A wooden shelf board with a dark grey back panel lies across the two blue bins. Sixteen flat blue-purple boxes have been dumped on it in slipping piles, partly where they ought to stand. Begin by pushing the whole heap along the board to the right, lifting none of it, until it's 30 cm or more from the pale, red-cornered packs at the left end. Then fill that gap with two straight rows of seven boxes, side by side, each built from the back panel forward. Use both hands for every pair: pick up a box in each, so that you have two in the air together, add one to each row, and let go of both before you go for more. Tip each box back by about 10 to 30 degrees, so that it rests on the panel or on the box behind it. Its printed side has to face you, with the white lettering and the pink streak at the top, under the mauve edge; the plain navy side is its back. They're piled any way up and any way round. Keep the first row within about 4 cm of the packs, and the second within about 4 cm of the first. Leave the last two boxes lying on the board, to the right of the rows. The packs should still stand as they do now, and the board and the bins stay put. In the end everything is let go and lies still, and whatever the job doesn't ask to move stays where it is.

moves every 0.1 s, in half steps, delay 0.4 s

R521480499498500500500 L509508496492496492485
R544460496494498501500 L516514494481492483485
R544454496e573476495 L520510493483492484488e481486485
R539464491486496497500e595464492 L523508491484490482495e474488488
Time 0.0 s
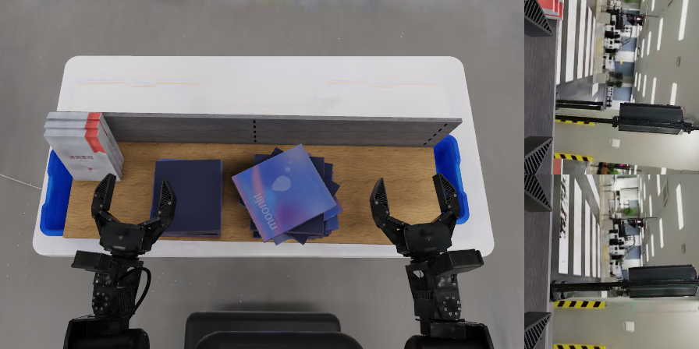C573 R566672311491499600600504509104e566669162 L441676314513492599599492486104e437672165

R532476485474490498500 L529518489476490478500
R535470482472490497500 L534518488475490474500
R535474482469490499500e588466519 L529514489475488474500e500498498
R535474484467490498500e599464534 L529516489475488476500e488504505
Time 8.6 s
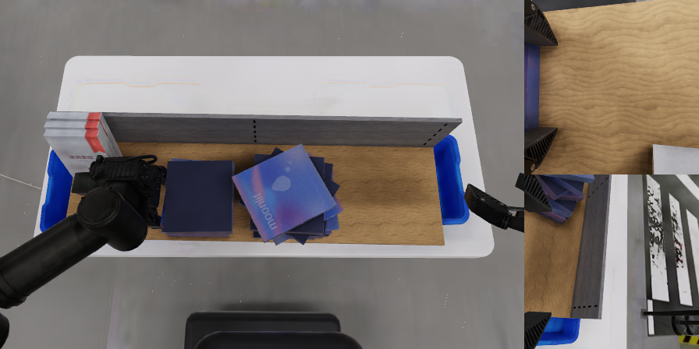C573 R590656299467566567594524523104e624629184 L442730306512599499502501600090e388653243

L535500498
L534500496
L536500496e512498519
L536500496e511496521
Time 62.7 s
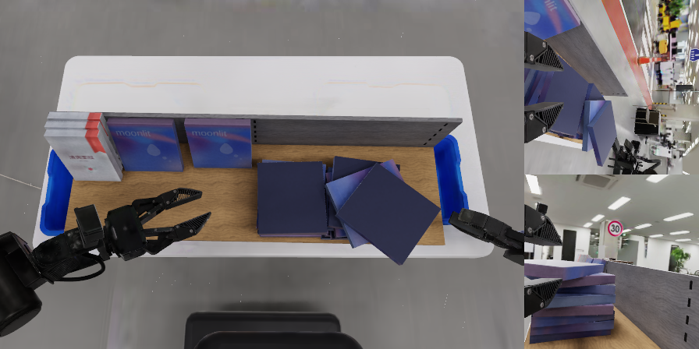C573 R593689289412502548504600505039e629618219 L473672292588526540541500409037e367615211

R501510494e496498518
R501504496
hold
hold
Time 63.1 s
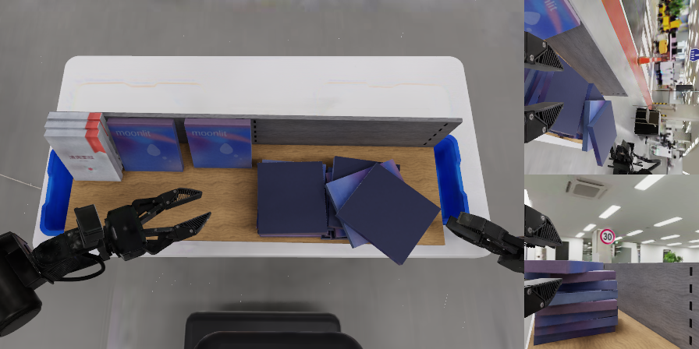C573 R593692288413499550499600501039e629618223 L473672292588526540541500409037e367615211

R501502496
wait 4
R478500507
R461500515
R463494518
R471494518
R473496516
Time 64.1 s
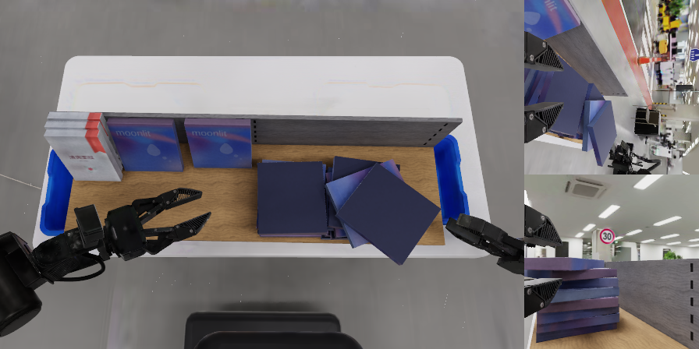C573 R591693288413500550500600500039e629618224 L473672292588526540541500409037e367615211

R476496515
R485496511
R487496509
R486496509
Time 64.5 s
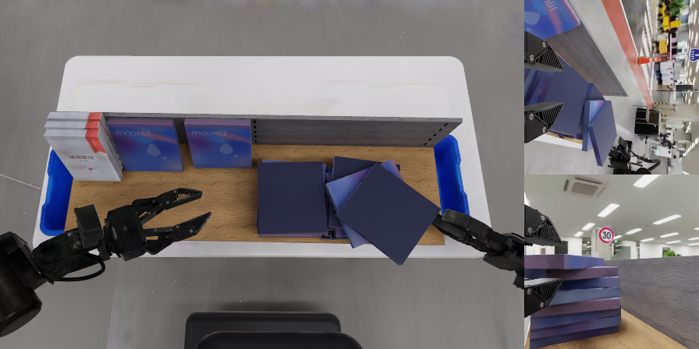C573 R585692291413500550500600500039e629618224 L473672292588526540541500409037e367615211

R483496510
R485496513
R485496511
R488498507
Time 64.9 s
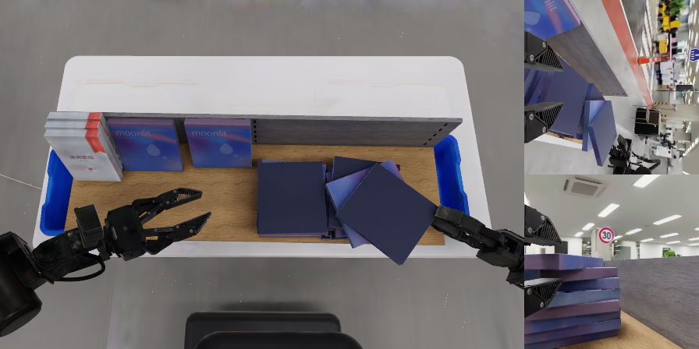C573 R583692292413500550500600500039e628617225 L473672292588526540541500409037e367615211

R495498505
R495498503
R498498501
R498498501
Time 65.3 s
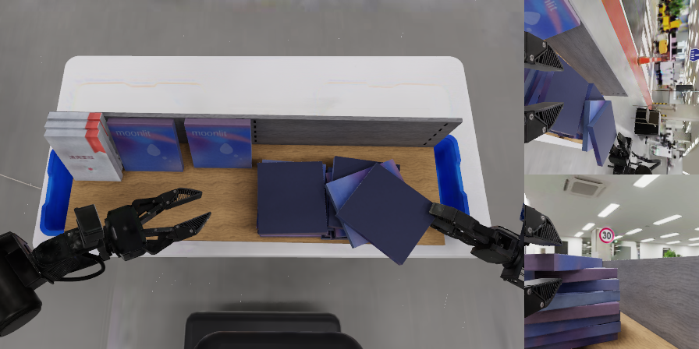C573 R581692293413500550500600500039e628617226 L473672292588526540541500409037e367615211

R498498501
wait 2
R498500501500498500461
R498500501500500500461
R500500500500500500471
R502500500500500500482
R502500500500500500482
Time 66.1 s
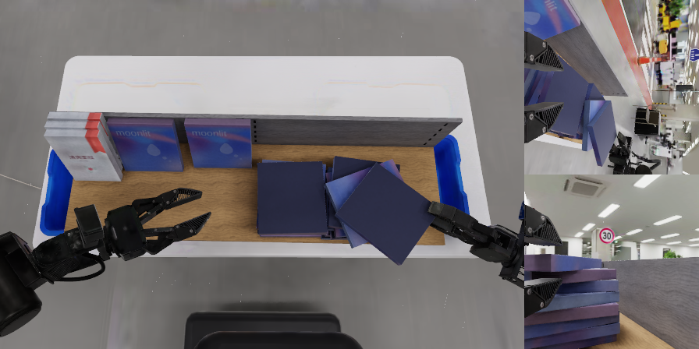C573 R580692294413499549500600501029e628617226 L473672292588526540541500409037e367615211

R502500500500500500482
hold
hold
hold
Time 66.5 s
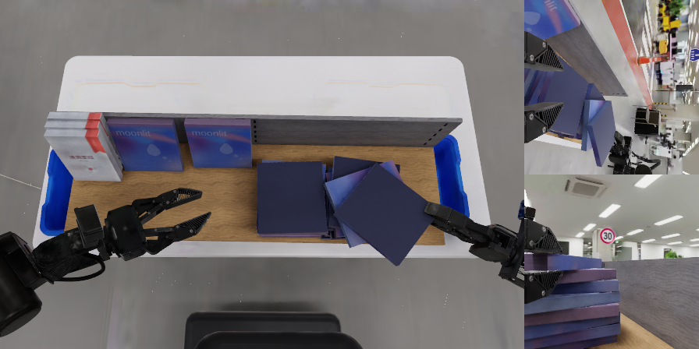C573 R580692294413499549500600501018e629617224 L473672292588526540541500409037e367616212

hold
R493472504500504500490 L517500506515500506500
R488444507500508500490 L532502514530500513500
R474428523503518503490 L538500511532502514500
R464426539507526504490 L534500512530502513500
R468440529507520506490 L523498508520500509500
R464452529505522503490 L523498508519500509500
R454460536504528501490 L528500511524500510500
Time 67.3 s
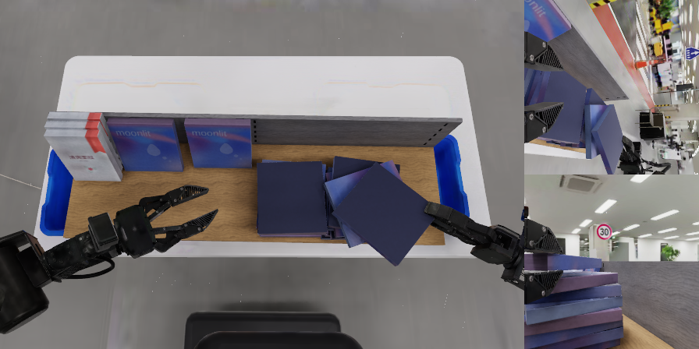C573 R578687295416503555502600497018e629619212 L478672294586526544540518410037e367617216

R457460527503524505490 L527498508522502509500
R452468528503526503490 L527500508522502509500
R447472535502532500490 L530500513528500513500
R452476519501522504490 L525500506520500509500
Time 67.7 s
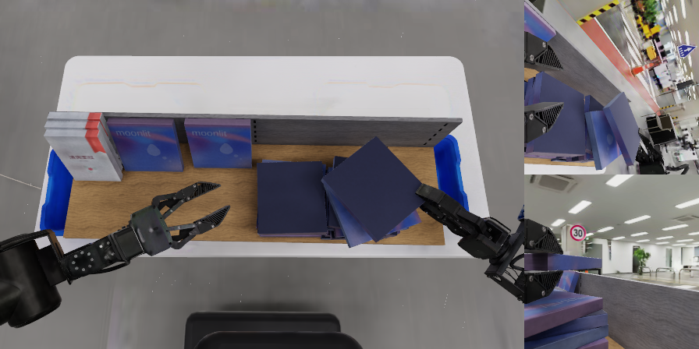C573 R569677302429501570501600500018e627626194 L484673297584524549538538416037e368619222

R451478523501522504490 L525498506520500509500
R448486537501532502490 L530500511528500513500
R446482520503520505490e482554500 L525498506520502509500
R443488521501520504490e468580503 L523500508520502509500
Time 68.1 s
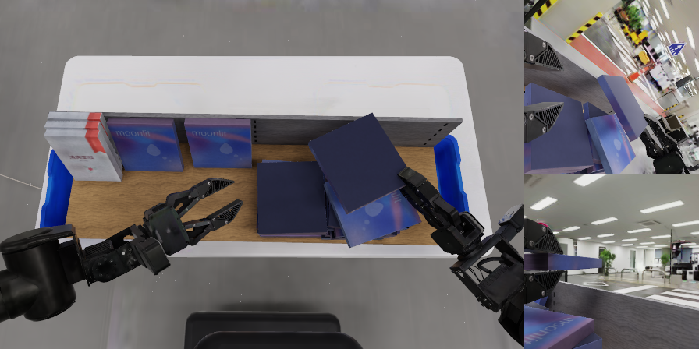C573 R562673308442500581500600500018e625631188 L488673299582522552535553423037e369621227

R448492537501532502490 L528502513528500513500
R445486524503520505490 L525502506519500509500
R446488528504522507490 L526502504520500509500
R448500539501532502490 L528502511528500513500e516528527
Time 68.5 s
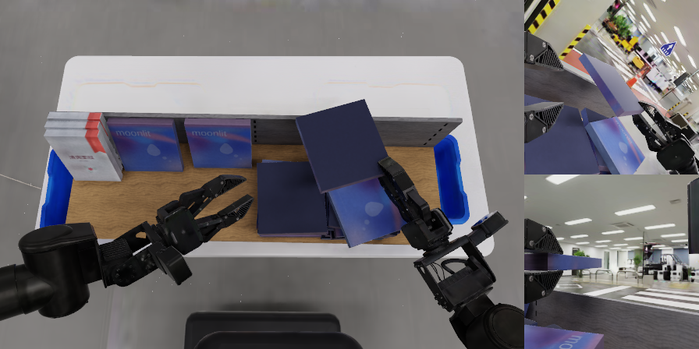C573 R555673314460501591502600499018e620641188 L493673301581519556530569433037e371624233

R448500527501522506490 L526500504519502509500e514524520
R472490512503508505490 L525500508520500509500
R497492505 L532500514532500514500
R500494502 L540502512534500514500
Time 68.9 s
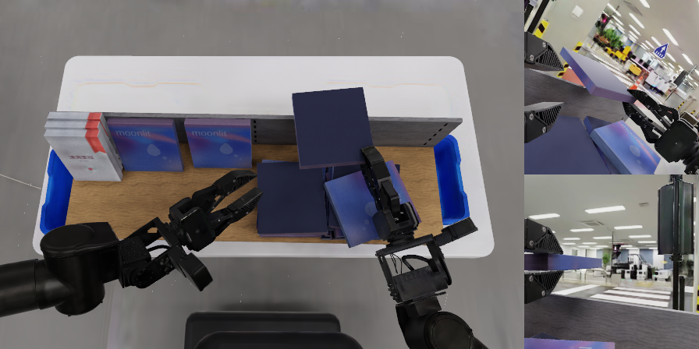C573 R545674320479501598502600499018e609660190 L499673303579516559523582448037e374627240

R500496502 L536504513533500516500
R500496502 L521504507519500509500
R500494502 L517506508517500508500
R500496500 L520504513522500511500
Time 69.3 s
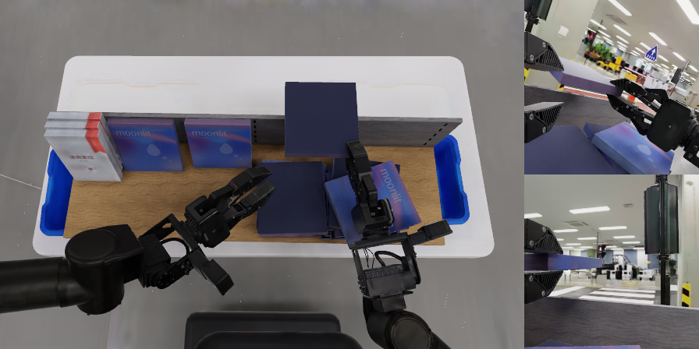C573 R542673322482500598500600500018e600669191 L505673306578510562515593466037e379632246

L523504508520500511500
L511502507511498505500e513516507
L509504506509500504500e509514504
L508502508511500505500
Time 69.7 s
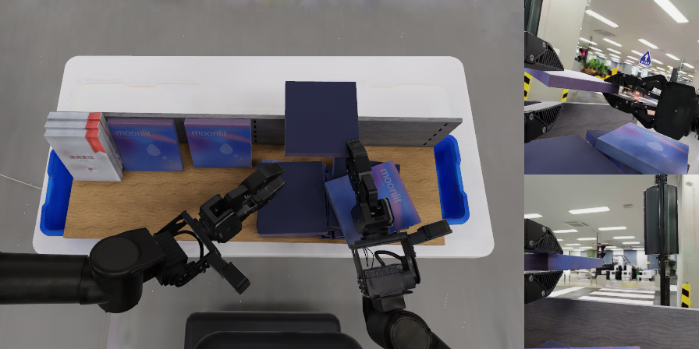C573 R542673322482500598500600500018e600669191 L510674308578506563508598481037e383636252

L512500509513500507500
L513504507513498507500
L513502507513498505500
L509504504507500504500
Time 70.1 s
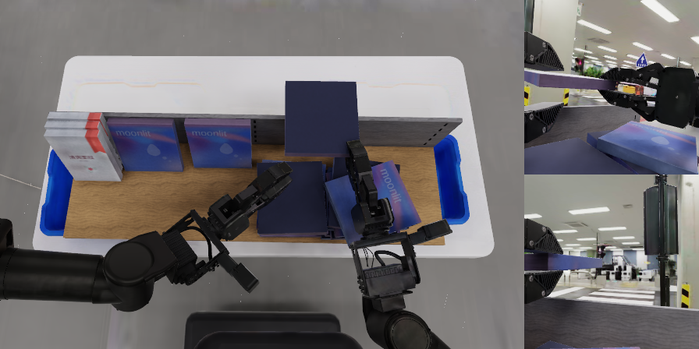C573 R542673322482500598500600500018e600669191 L513674309578503563504600491037e387639255

L501504502
hold
hold
hold
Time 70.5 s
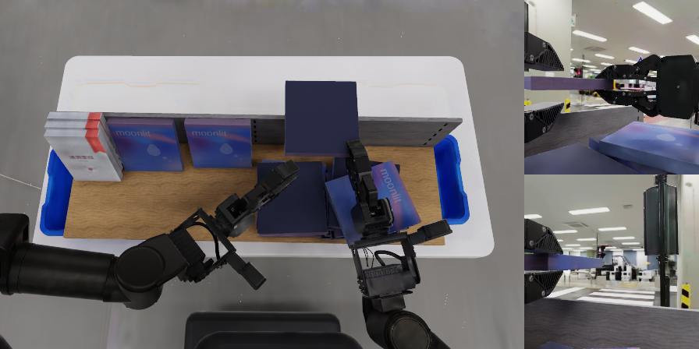C573 R542673322482500598500600500018e600669191 L515674310577501563500600498037e390640258

L519498517502502500500
L534498529
L532492528502504500500
L525496523
L521496524
L522496518
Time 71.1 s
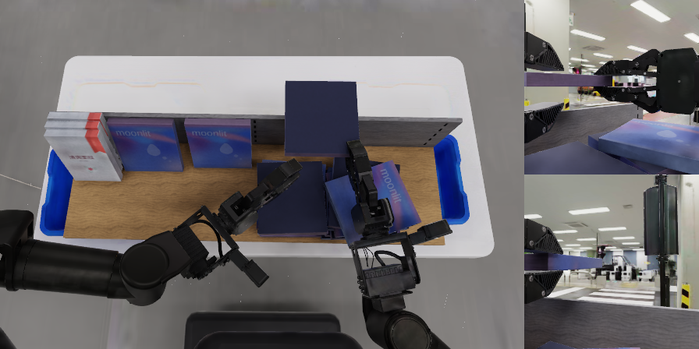C573 R542673322482500598500600500018e600669191 L519674313578501563500600499037e392640260

L512496511
L510498509
L510498511
L512496511
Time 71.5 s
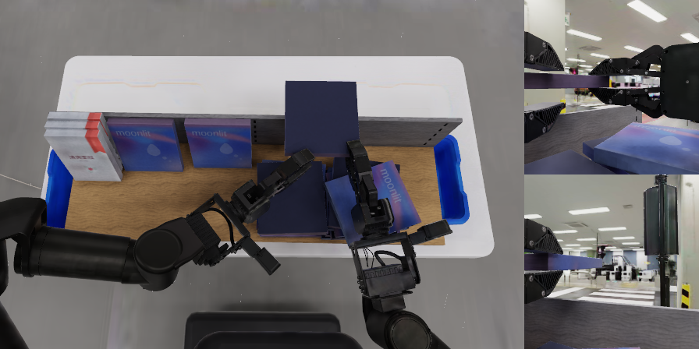C573 R542673322482500598500600500018e600669191 L523674317579501562499600499037e396641264

L512498511
L512498511
L510498509
L505498505
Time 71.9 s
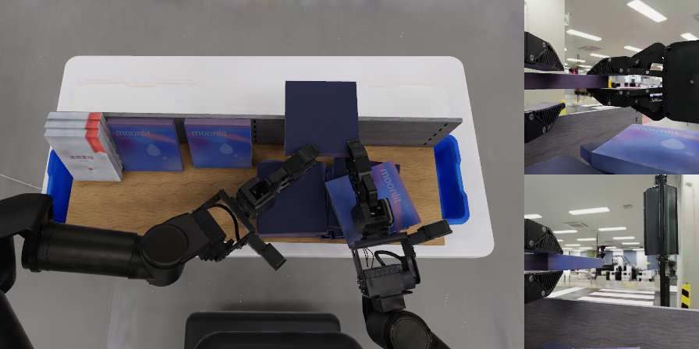C573 R542673322482500598500600500018e600669191 L525674318579501562499600499037e398642265

L501498502
hold
hold
hold
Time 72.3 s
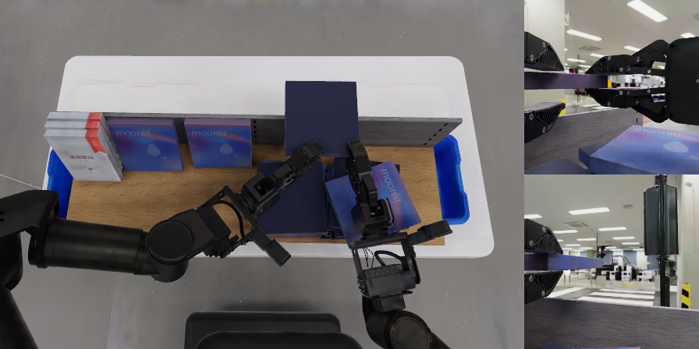C573 R542673322482500598500600500018e600669191 L527674320579501562499600499037e400642266

hold
L501498502500500498462
L500498500500500500462
L500500498500500500473
R498496500 L498506500498500501482
R498496500 L498506500500500500482
R498496501 L498506500500500500482
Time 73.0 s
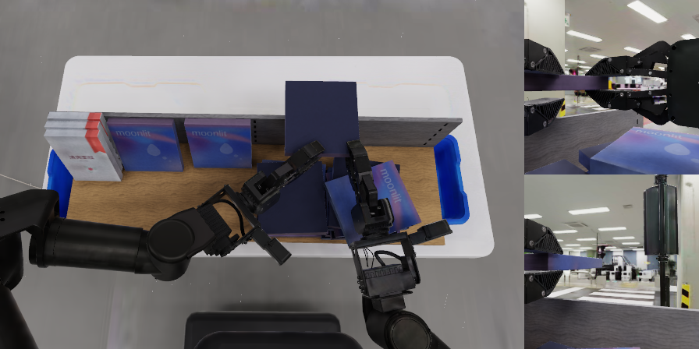C573 R542673322483500599500600500018e600669191 L527673320579500562500600500018e400642266

R498496501 L500506500
R498496500 L500506500
L500506500
L500504500
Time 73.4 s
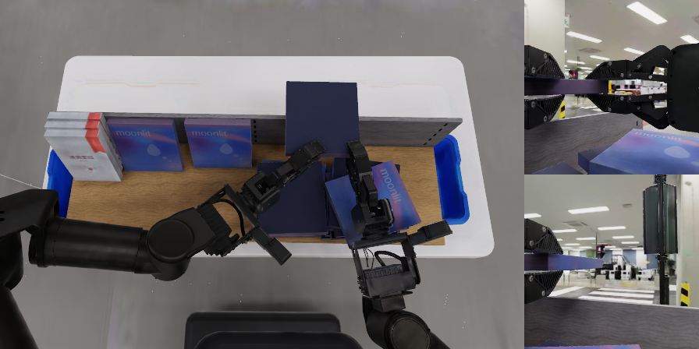C573 R542673322483500598500600500018e600669191 L527673320579500562501600500018e400642266

L500504500
L500506500
L500506500
L500506498
L500506498
L500506500
L500506500
L500506498
L500506498
R500498500500498502540 L500506500
R500498500500498502540 L500506500
R500502500500500500540 L500506498
R504512501498502500528
R506516501496502499515 L501492502
R506512501498502500508 L502490500
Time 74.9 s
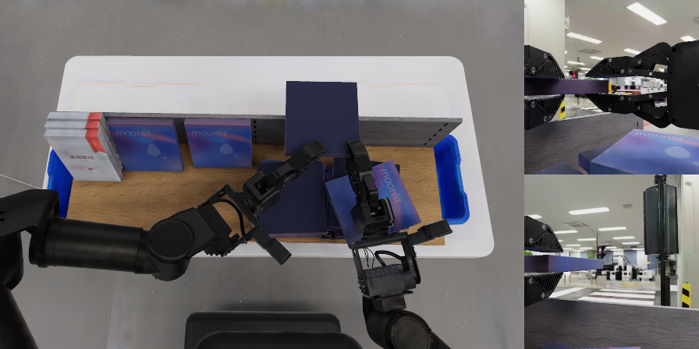C573 R541672322481499598499600501042e600669191 L527674320579500561500600499018e400642266

R504508501 L501490502
R502506500 L501492502
L500494500
hold
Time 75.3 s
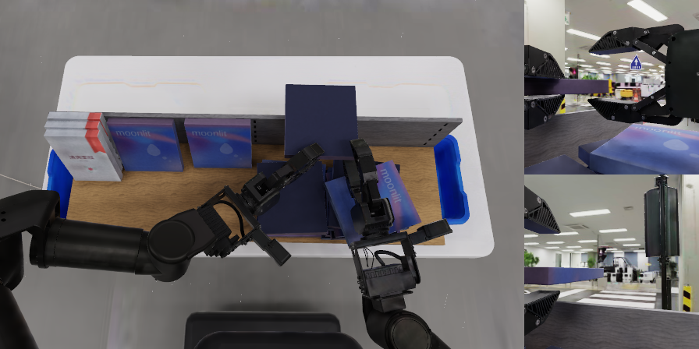C573 R541672322482499598500600501068e600669191 L527675320579501562499600499018e400642266

R505502472
R510502443
R510504443499496498500 L470498503
R510504459498496493500 L440498508
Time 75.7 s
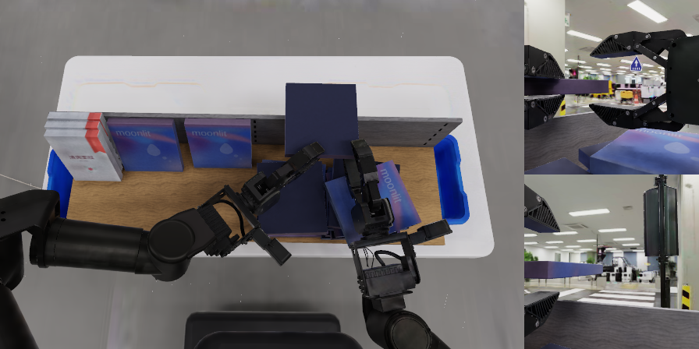C573 R542673322482499598500600501069e601668190 L527674320579500562500600499018e400642266

R510500467500496492500 L425502513498498501490
R505498479 L458504504
R504502491498492489500 L457498500494500501490
R505502495499488479500 L443492497490502500490
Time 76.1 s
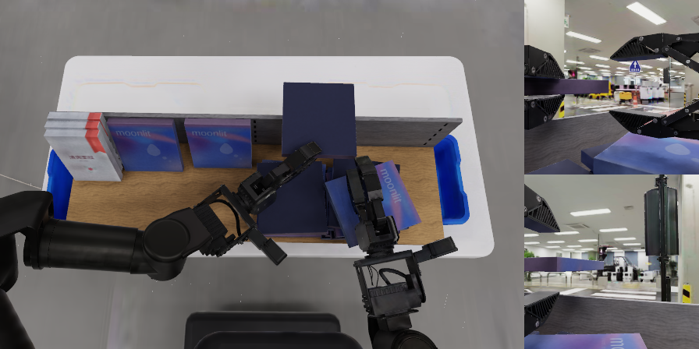C573 R543673312481500598501600500069e604663185 L521673321579500562500600500018e396640264

R507500498499488479500 L437492504491498502490
R505500497497486477500 L446484493485500501490
R505502497498482473500 L442476484477502501490
R505500497501486480500 L455474491485500501490e461476448
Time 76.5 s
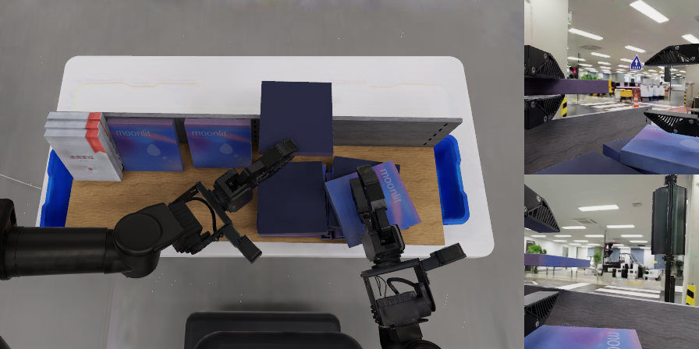C573 R544674309476502597510600500069e610656185 L510673321579503562500600495018e387634257

R505502497499486479500 L462468485482500500490e465476447
R503504497498482473500 L455468473469500501490
R502498499499486479500e527450525 L462466485479500501490
R503502497499486479500e526442531 L467464482480500499490
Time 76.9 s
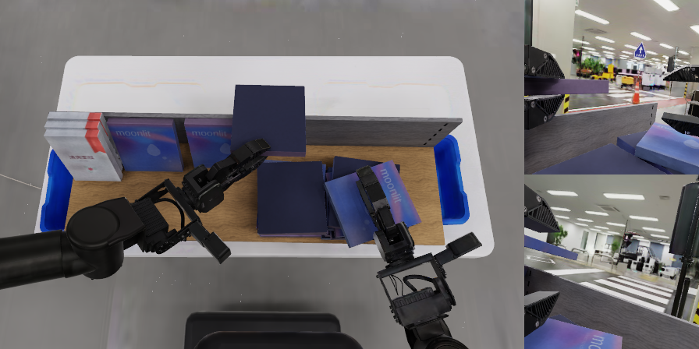C573 R546675309467509594527596500069e620644191 L498668319579512561499598482018e377626245

R505504495498482473500 L455468475469500501490
R500500498499486479500 L466472488482500500490
R495502495499484479500 L465478490480500499490
R501508494496482472500 L453488483467500500490
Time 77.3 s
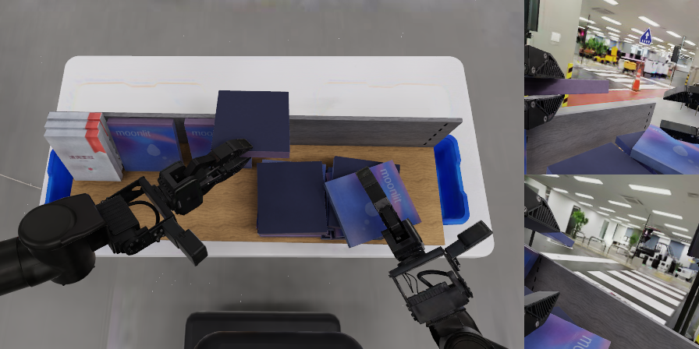C573 R547676308460517590542591502069e626633197 L490663315578525557499592462018e371621235

R515506497498482467500e496486448 L438484493467498502490
R516504500500482467500 L439494496465500502490
R516502502500482467500 L438500502465498502490
R514500501500480467500 L437504504465498502490
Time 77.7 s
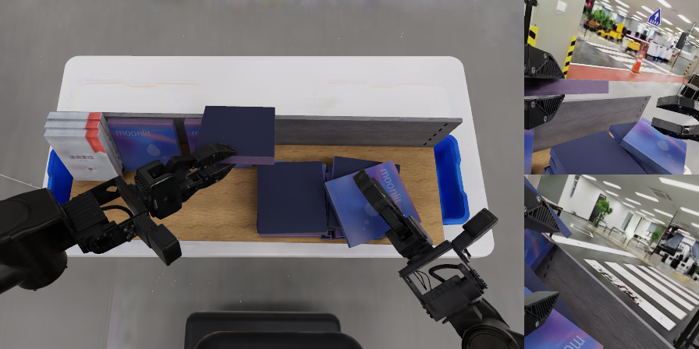C573 R546677307453525585555584506069e629624200 L483660312578534552498584446018e369617227

R514498501500480467500 L440506502465500500490
R516500504500480467500 L437506504465498500490
R514500503500480467500 L437510504465498502490
R512500503500480467500 L437514506465498502490
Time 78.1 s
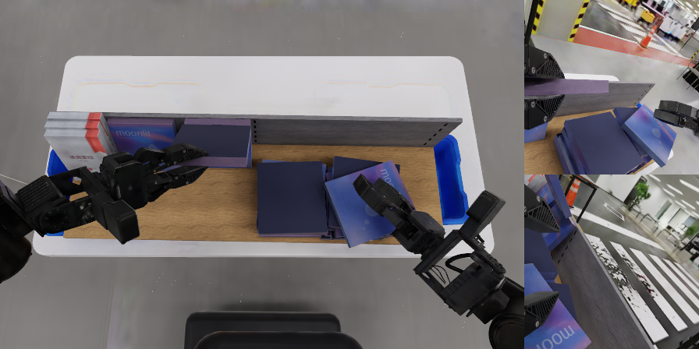C573 R548679306448540575573567515069e628622194 L469660310578550538497564423018e368614220

R508498502502480467500 L438524512465498502490
R510498502502480467500 L439534514463498501490
R508500502499480471500 L442542519465498500490
R507498504499480471500 L446550520467498500490
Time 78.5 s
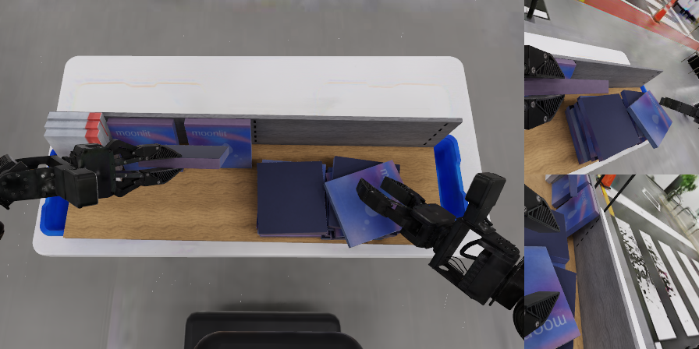C573 R551681305449554567584549525069e629620195 L457663309578559524496541409018e368614221

R505496505501486480500 L462540513475498500490
R503496505503488480500 L462540513475498500490
R506502499499486477500 L460544513473500502490
R502498500501486480500 L462546513475498502490
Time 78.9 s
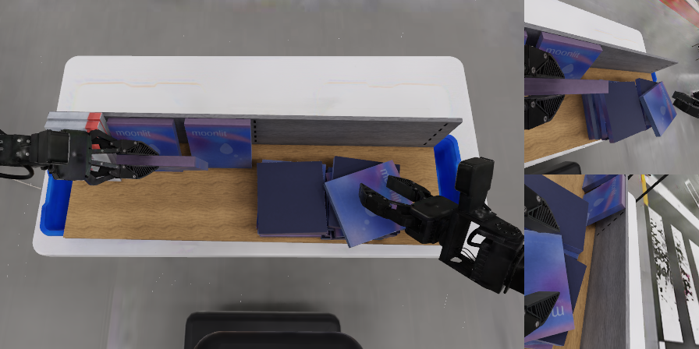C573 R552682304452565560588533535069e630618200 L447670312577563511496521402018e369615227

R503496505500488484500 L469536511480498499490
R501498502499490487500 L471530508482500500490e510522525
R503496505501492488500 L478526507485500501490e509522521
R501498502500494490500 L484518506488498499490
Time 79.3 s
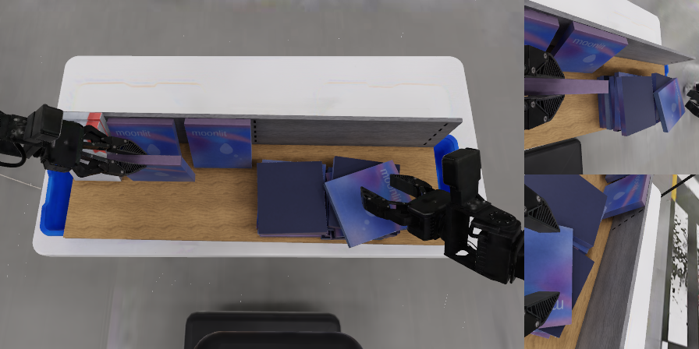C573 R553683304457571555588520543069e630616205 L440677315576565500497505400018e371617234

R501498502502494492500 L487516503490498500490
R501498502501496494500 L489512504492500498490
R500498500499496494500 L489512502492500498490
R500498500499496494500 L489514502492500500490
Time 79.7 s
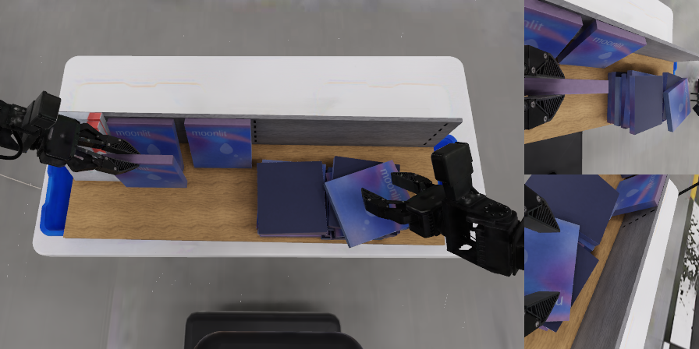C573 R554683304460575552587513547069e630614209 L435682317576565494497494400018e373620239

R504500501500488484500 L494510499
R506502499498482473500 L499506498
R503496505500488482500 L499504496
R499494506501494494500 L499504496
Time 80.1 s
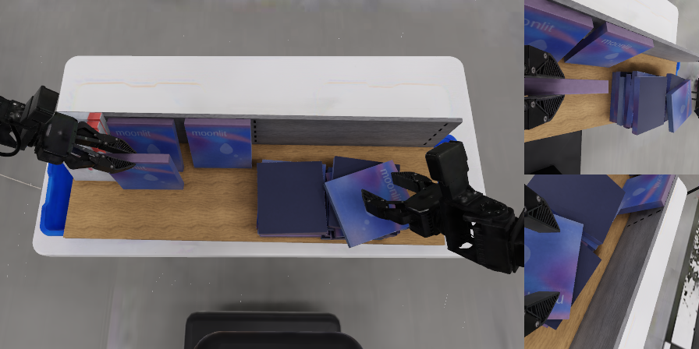C573 R554683304462577551586510550069e630613213 L433684318576564491497490401018e374621242

L501502496
hold
hold
hold
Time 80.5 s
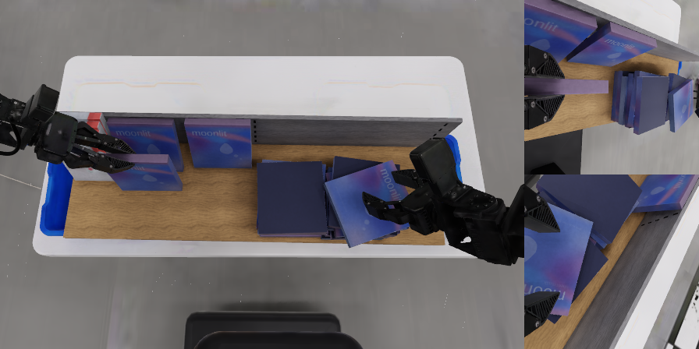C573 R555684303467582547583501556069e630611218 L433685318576564490497489401018e374621243

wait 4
R490508526500512500500
R477516554500522500500
R470526557498524501500
R472528555498524501500
R474530556498524500500
R476528550496522499500
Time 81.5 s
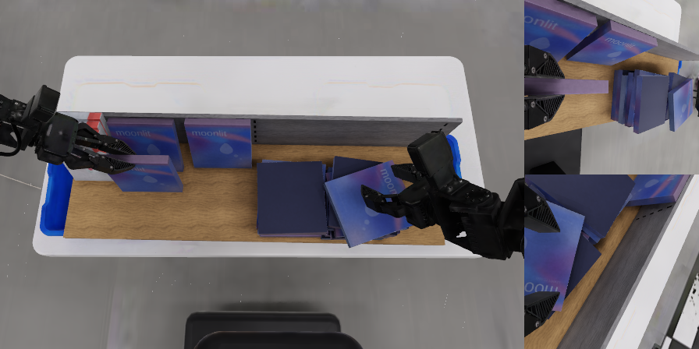C573 R553684310471581551587499549069e629610224 L433685317576564490497489401018e374621242

R486538525496512499500
R494546509
R504548493
R510540486
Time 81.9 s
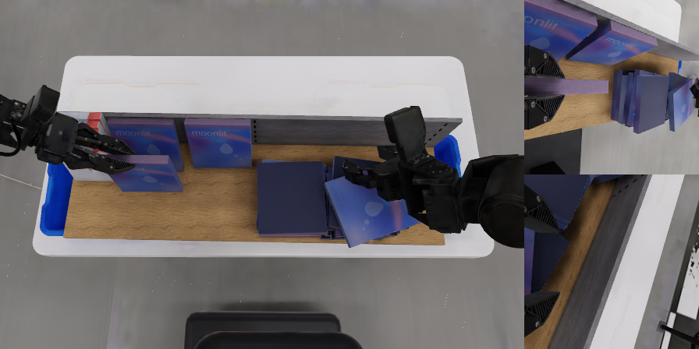C573 R547688323481581555594500533069e624608239 L433685317576564490497488401018e374621242

R522524476
R530512470
R530506468
R530504468
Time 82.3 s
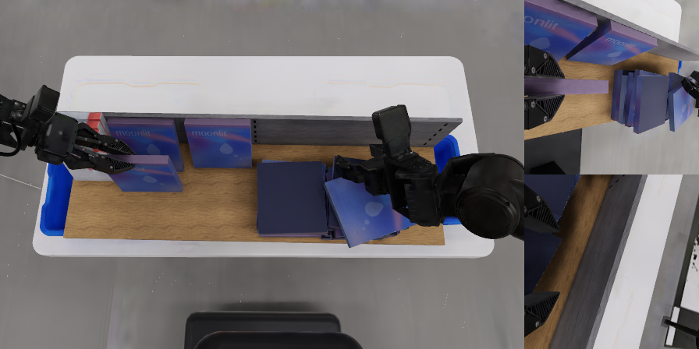C573 R548695324481581555595500532069e623609242 L433685317576564490497488401018e374621242

R529504466
R528502468
R517502479
R506476493
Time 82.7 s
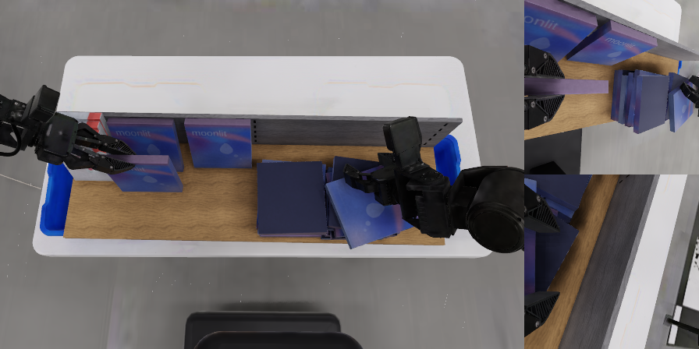C573 R554696318481581555595500532069e626611235 L433685317576564490497488401018e374621242

R498448500
R498454508
R501480506
hold
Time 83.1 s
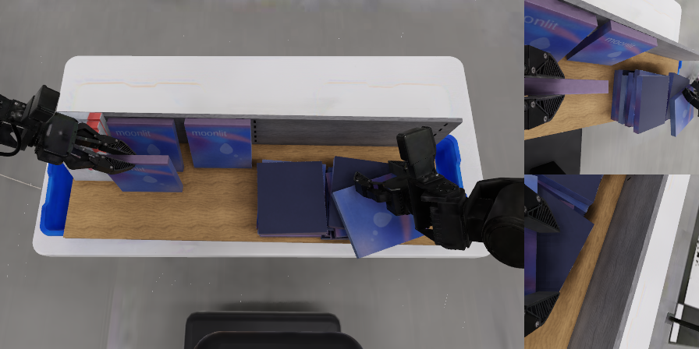C573 R557695314482582554595500532069e628611230 L433685317576564490497488401018e374621242

hold
hold
hold
hold
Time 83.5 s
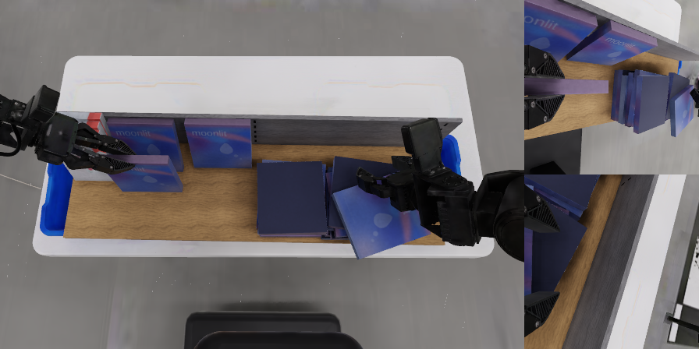C573 R557689315481582555595500532069e628610226 L433685317576564490497488401018e374621242

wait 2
R527498490496504516469
R554494480495506530469
R558494489497508522476
R556492489497506522491
R559488483495504530500
R558492491497508522500
R556492491497508522500
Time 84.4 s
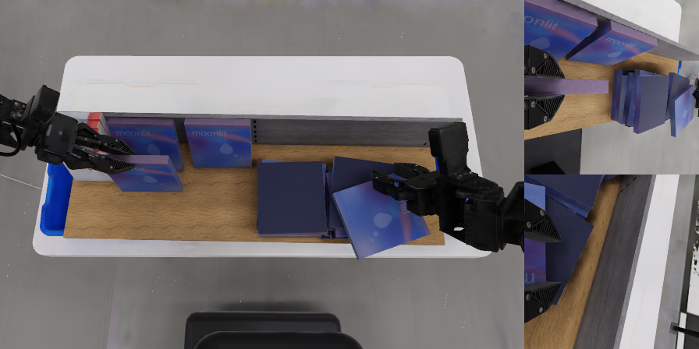C573 R563689312471580552594514530041e630613216 L433685317576564490497488401018e374621242

R560490481495506532500
R553494492497506520500
R545498490497506522500
R542498481494504534500
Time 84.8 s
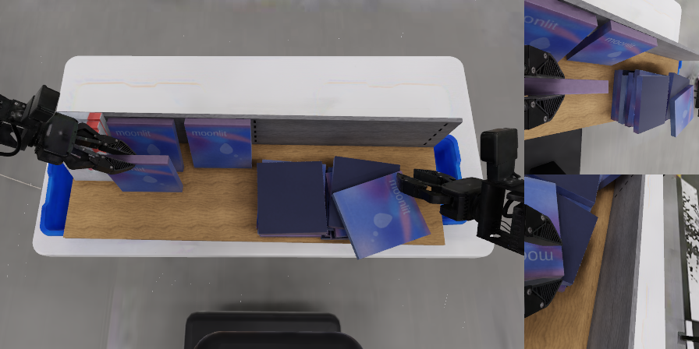C573 R572687308457575550590533528039e630616205 L433685317576564490497488401018e374621242

R555510476492510535500
R546514472491508537500
R539514472491506537500
R541516475489508536500
